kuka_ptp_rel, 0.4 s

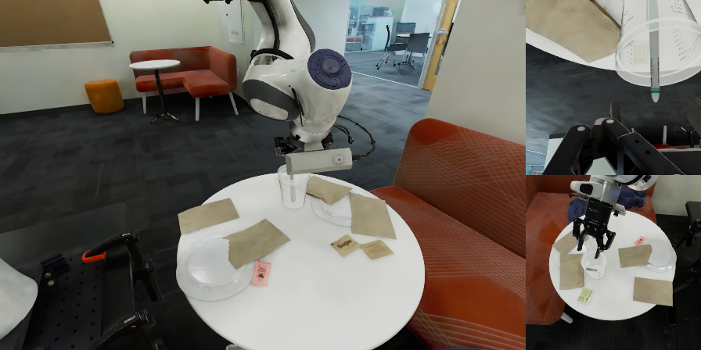R joints -25 39 31 -112 50 155 -116, 660 128 161, 26 60 -76, -92 38 -2, 65. Camera 299 -398 489, 37 77 -52, 89 -45 -4

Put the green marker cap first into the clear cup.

PTP_REL {A1 -1.18, A2 -6.27, A3 -0.30, A4 -1.86, A5 -0.32, A6 -4.10, A7 2.49}
GRIP(87.9)
